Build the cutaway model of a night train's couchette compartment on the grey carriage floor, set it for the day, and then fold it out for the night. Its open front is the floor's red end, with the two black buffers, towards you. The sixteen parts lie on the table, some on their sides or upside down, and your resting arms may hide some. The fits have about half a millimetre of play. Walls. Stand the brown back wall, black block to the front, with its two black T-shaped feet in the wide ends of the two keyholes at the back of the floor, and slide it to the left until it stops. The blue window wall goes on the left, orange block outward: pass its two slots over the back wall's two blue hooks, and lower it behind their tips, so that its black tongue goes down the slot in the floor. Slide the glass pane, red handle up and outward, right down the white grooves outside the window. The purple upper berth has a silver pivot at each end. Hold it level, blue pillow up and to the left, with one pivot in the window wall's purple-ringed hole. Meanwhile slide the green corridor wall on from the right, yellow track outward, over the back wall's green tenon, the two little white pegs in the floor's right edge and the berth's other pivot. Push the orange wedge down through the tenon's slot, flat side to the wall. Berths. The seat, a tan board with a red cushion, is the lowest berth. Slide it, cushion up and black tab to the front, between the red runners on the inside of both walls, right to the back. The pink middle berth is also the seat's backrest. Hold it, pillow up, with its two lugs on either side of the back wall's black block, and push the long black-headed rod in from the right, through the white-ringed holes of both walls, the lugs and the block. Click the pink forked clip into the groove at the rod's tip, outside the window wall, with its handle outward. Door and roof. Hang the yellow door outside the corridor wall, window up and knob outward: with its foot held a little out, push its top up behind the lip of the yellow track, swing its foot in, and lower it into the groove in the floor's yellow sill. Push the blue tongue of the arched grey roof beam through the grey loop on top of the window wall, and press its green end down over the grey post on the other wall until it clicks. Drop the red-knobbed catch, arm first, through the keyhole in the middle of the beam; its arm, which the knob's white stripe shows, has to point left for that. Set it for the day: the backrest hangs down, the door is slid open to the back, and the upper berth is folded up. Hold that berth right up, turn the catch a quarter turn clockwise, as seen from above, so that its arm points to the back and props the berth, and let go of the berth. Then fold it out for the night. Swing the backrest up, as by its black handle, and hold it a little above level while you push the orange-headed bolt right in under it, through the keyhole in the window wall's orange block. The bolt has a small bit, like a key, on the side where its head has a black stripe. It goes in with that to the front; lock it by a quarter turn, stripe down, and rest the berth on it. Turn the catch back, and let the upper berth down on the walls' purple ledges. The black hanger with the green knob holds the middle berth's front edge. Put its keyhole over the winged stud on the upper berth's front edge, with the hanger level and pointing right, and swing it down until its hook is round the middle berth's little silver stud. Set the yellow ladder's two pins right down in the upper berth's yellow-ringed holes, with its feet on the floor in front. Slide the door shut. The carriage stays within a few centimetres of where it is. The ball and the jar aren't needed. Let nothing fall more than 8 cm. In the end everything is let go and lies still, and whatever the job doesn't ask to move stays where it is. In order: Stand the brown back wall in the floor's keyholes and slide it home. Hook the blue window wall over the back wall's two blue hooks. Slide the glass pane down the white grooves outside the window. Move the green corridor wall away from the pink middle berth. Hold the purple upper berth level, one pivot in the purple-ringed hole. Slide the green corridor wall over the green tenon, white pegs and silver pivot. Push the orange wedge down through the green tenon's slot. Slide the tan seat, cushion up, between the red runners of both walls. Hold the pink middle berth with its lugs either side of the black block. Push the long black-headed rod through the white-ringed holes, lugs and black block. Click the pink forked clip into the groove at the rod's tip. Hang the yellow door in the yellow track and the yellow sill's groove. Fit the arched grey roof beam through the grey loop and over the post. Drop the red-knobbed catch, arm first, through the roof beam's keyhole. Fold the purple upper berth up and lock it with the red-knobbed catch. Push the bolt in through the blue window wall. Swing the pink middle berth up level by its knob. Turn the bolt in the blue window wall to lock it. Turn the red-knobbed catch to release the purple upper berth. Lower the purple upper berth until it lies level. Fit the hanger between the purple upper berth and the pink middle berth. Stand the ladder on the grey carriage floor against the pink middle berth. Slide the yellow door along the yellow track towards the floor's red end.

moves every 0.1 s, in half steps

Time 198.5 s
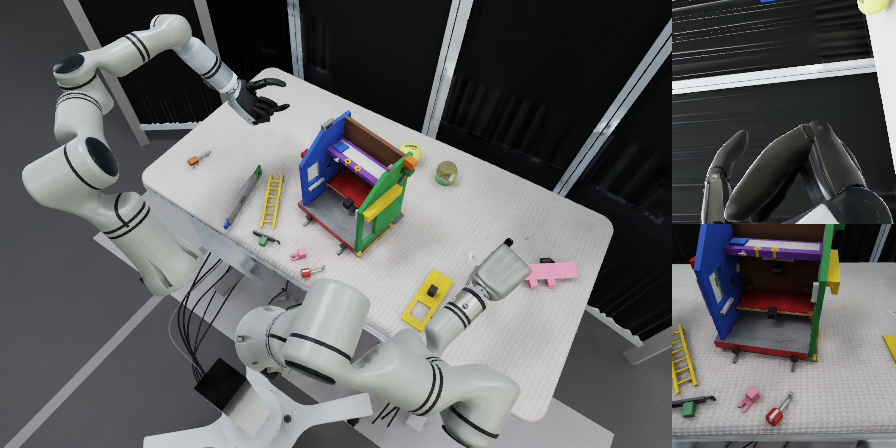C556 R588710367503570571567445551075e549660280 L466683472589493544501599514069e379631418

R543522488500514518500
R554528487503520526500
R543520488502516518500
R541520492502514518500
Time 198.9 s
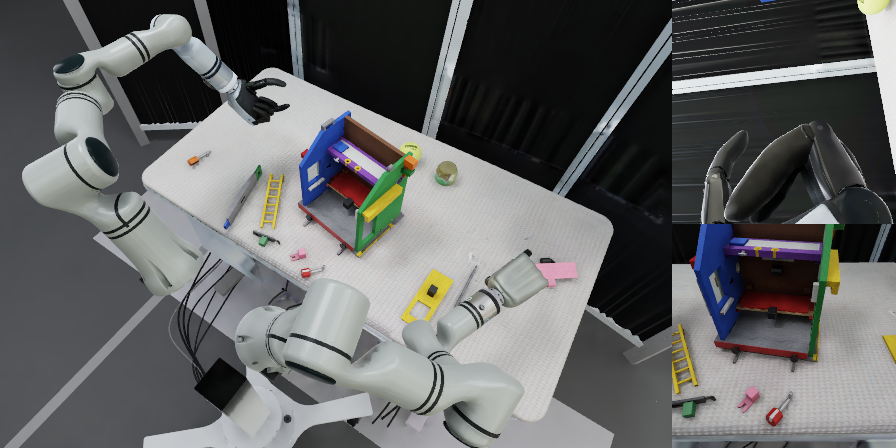C556 R596715365501569572578454543075e549659280 L466683472589493544501599514069e379631418

R553526489503518526500
R541518490502514520500
R541520492502514520500
R553528489503520526500
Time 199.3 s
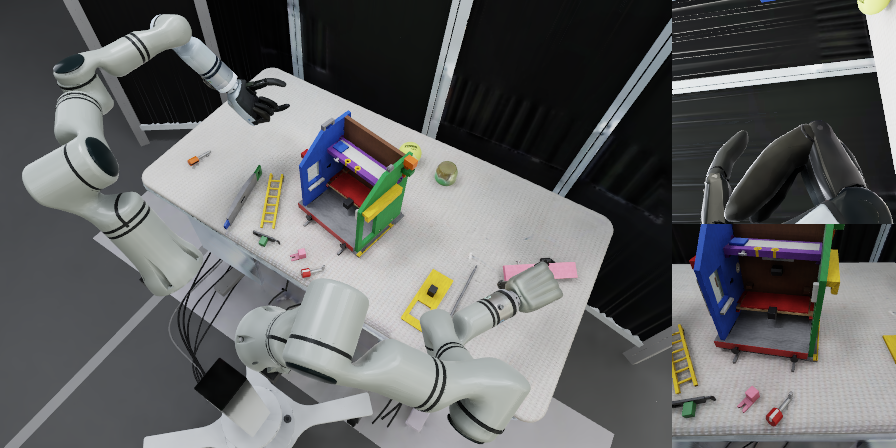C556 R605720363498568573589468532075e551657282 L466683472589493544501599514069e379631418

R541518490502516518500
R539518492502514518500
R553528489503518526500
R543518490502514518500
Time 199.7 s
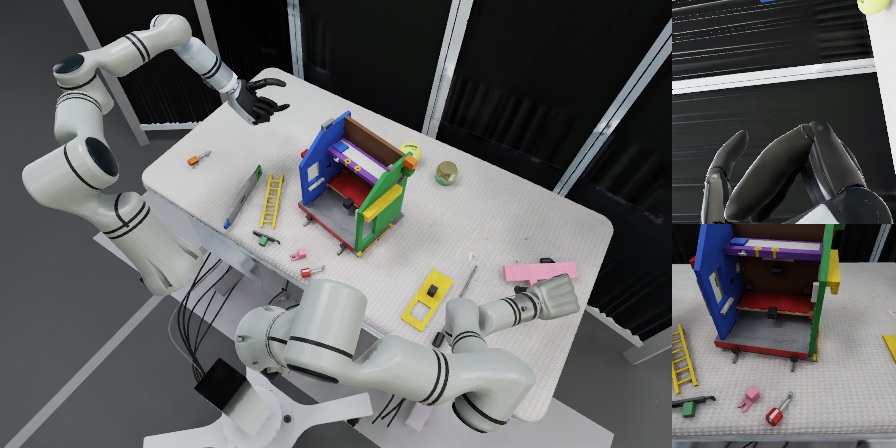C556 R615724360497566575596482520075e552655285 L466683472589493544501599514069e379631418

R535516495502512516500
R537522496502514520500
R539518494502514518500
R520510500503506510500
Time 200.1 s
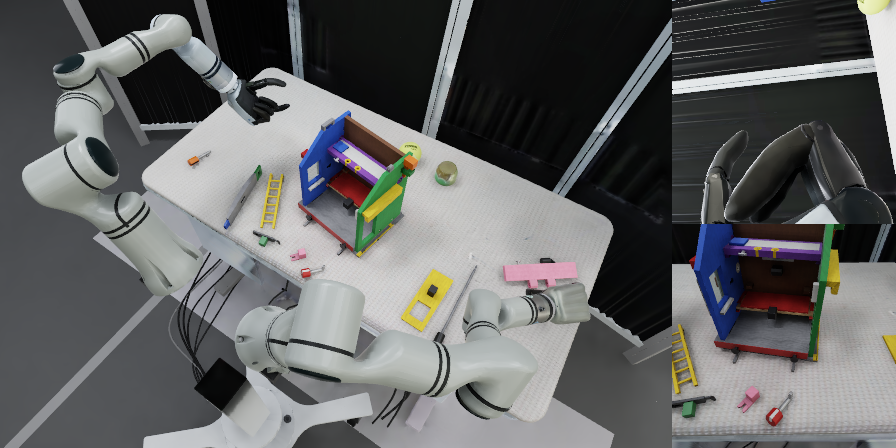C556 R622728359496565576599493511075e553654289 L466683472589493544501599514069e379631418

R516510504503504508500
R516516506501506508500
R511516509501506508500
R507514511501504506500
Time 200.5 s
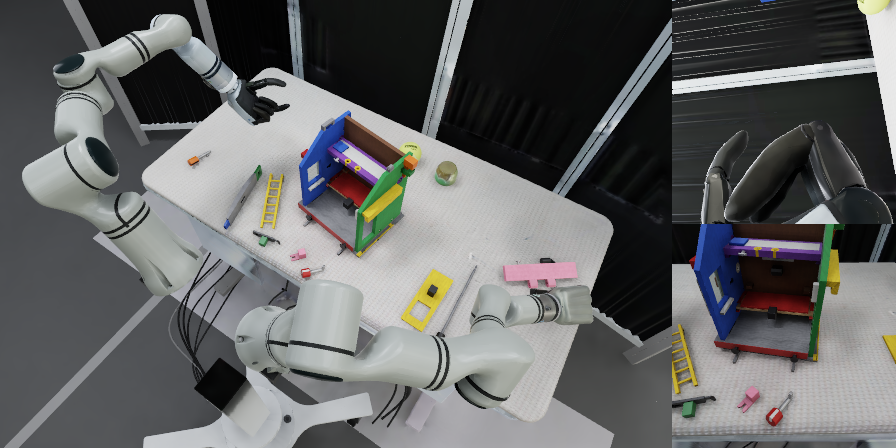C556 R625731359496564577600498507075e554654292 L466683472589493544501599514069e379631418

R507510507501502506500
R504506504
R501506508
R501508510
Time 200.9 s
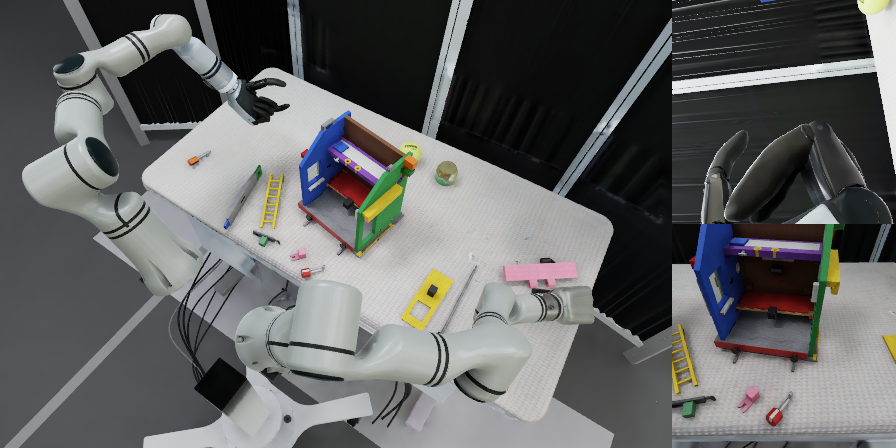C556 R626732360495564577600500506075e553655294 L466683472589493544501599514069e379631418

R497510514
R497508510
R499504506
hold
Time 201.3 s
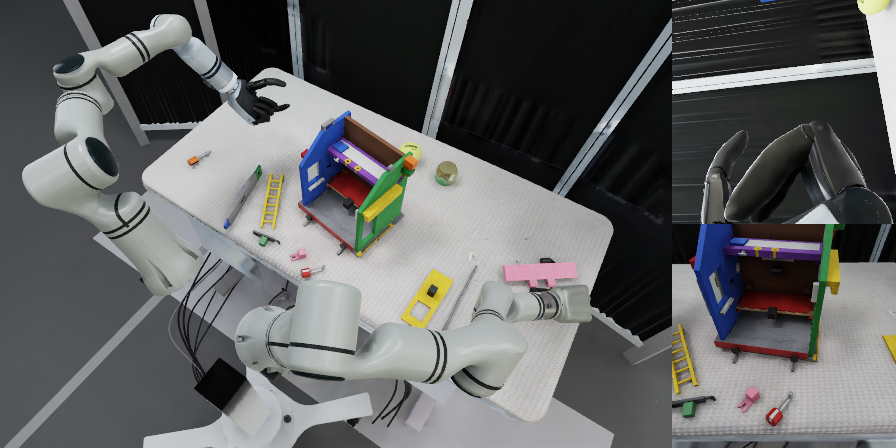C556 R626734361495564577600500506075e553656296 L466683472589493544501599514069e379631418

hold
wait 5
R499508512
R498516520500502500500
R494518523
